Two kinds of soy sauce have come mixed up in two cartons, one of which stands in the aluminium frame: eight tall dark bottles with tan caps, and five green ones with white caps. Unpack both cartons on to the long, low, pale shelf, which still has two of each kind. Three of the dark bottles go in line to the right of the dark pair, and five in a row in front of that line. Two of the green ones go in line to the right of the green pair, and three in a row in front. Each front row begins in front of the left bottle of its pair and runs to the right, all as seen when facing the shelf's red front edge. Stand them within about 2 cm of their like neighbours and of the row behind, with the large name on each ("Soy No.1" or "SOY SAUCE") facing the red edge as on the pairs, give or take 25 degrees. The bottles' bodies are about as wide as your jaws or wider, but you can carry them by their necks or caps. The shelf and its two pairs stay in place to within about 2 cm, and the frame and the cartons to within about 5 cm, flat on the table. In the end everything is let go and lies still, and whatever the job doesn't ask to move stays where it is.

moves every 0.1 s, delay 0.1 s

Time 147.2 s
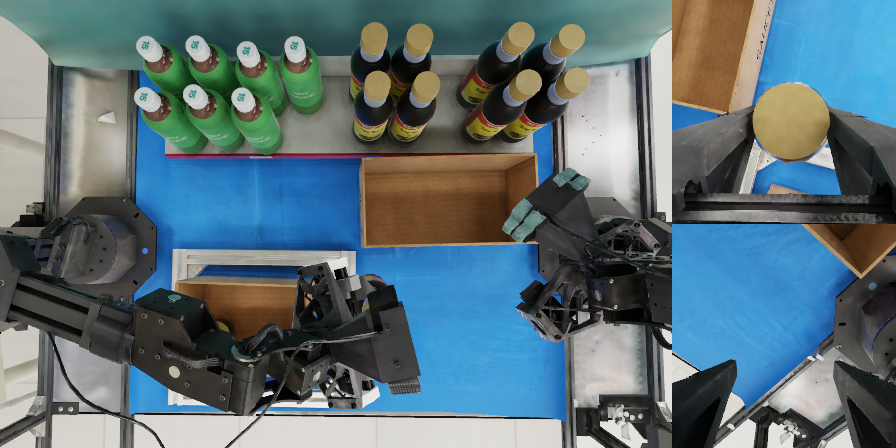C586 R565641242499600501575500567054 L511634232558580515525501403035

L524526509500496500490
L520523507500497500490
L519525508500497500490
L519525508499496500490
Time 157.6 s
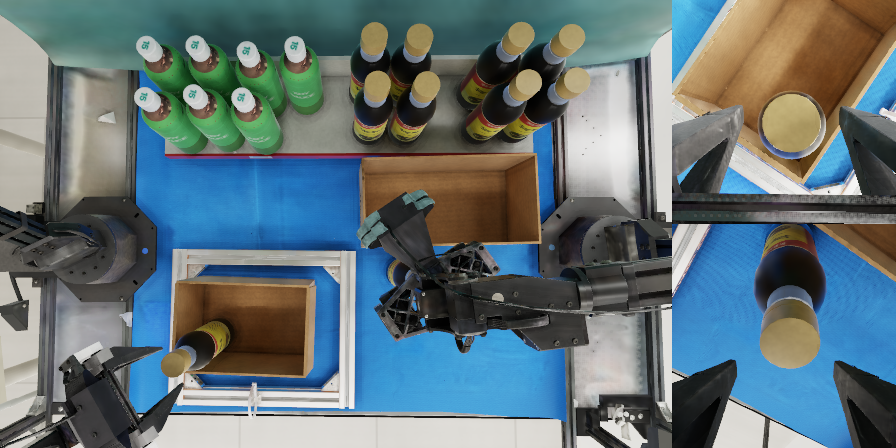C586 R527656237499600501583501556054 L438652209550581532554499416053

R500528502
R500522501
R500516500
R500511500
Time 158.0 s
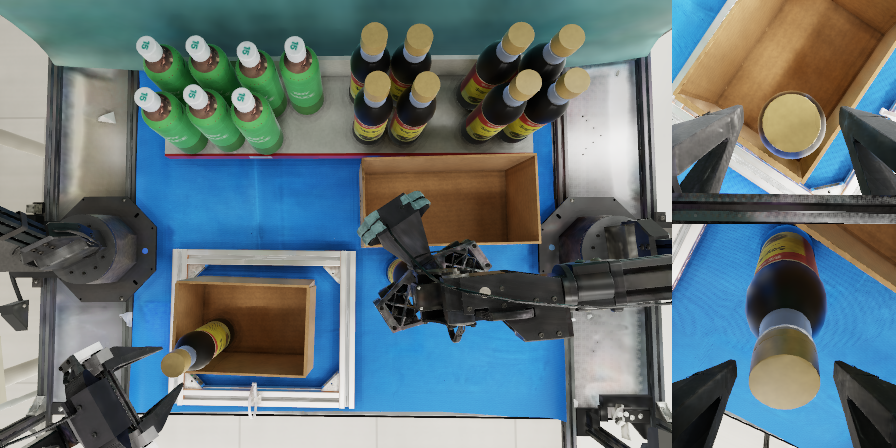C586 R527664238499600501583501555054 L438652209550581532554499416053

R500507500
R499505500500500499460
R499504500500500499460
R500504500500499499460
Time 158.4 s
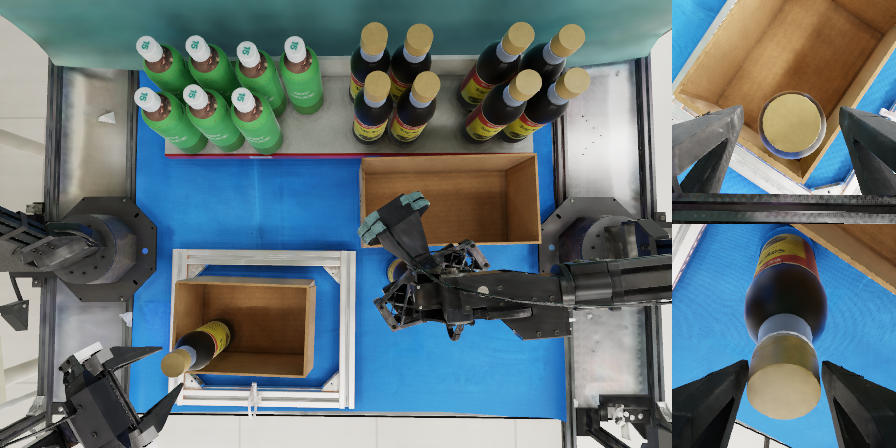C586 R527665238499600501583501555035 L438652209550581532554499416053

R500504500500499499466
R500504500500500499466
R500504500500500499466
R499498500
R500493500
R500478500
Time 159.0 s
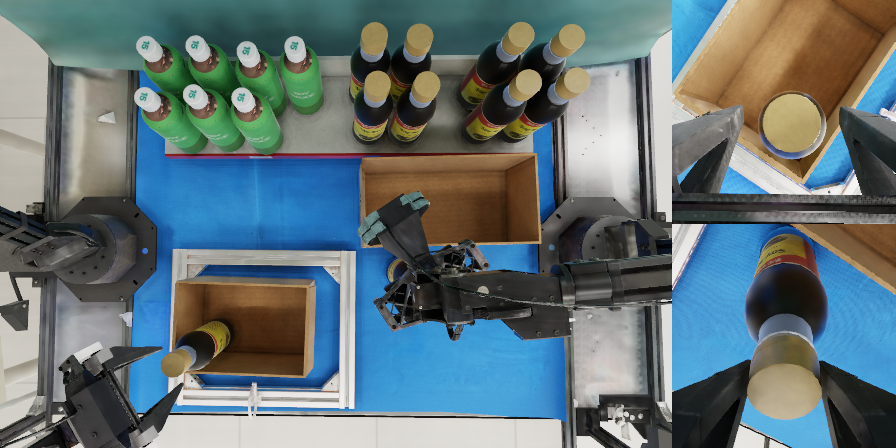C586 R528665238499600501583500555035 L438652209550581532554499416053

R500465500
R498448500
R497438499
R498434500
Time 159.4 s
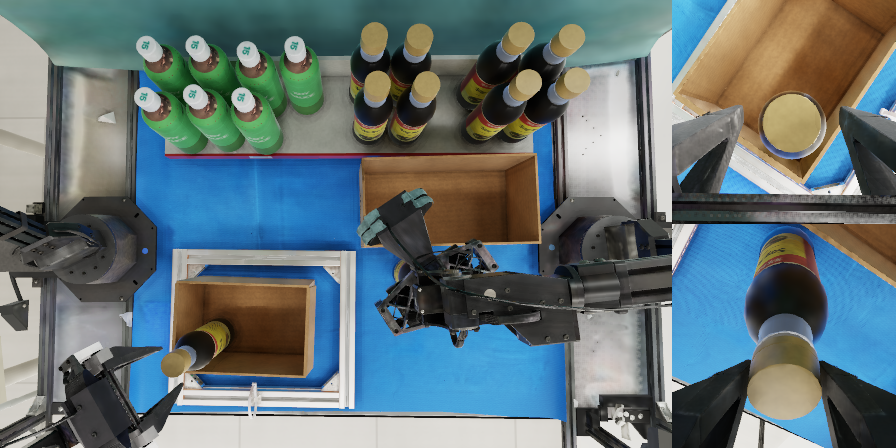C586 R528656238502600501583498555035 L438652209550581532554499416053

R498434500
R500434501
R500434500
R501454500
